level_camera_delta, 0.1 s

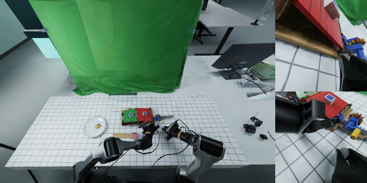R 199 849 350, -58 57 58, 69 -2 72, 16. L 108 860 393, 31 48 82, 76 -64 9, 13. Camera 899, -1 76 65, 100 1 0

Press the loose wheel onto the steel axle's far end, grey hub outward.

R521487505503502482484 L500500500500500500487
